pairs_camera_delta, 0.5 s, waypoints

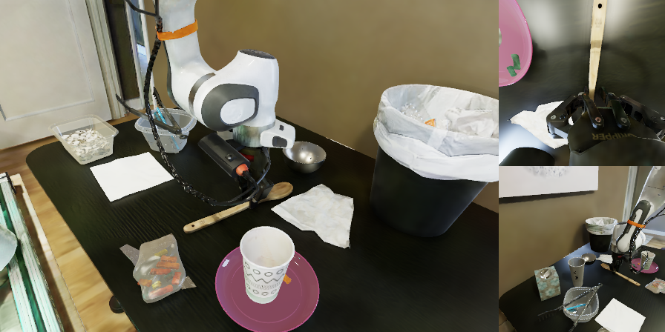R 0 81 745, -4 83 56, -56 -48 67, 34. Camera 498, 5 -83 -56

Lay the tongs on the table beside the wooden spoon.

position x=-3 y=-80 z=-46 rotation rx=+0.0 ry=-2.0 rz=-1.1 grip=-1
